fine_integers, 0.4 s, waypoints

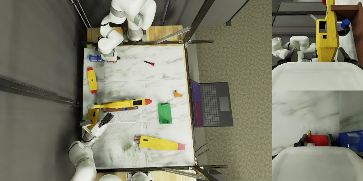R 183 -325 25, -1 -1 -100, 99 -17 -1, 53. L 173 85 141, -66 -76 0, -1 0 -100, 84. Camera 16 134 1284, -1 -17 -98, -100 3 0
18304,-32461,2531,23985,20229,-249,5308,17274,8479,14111,-6700,-18014,18077,8363

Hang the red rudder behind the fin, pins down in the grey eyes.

18497,-32228,3808,24000,20238,-95,1250,17257,8466,14103,-6692,-18009,18072,8408
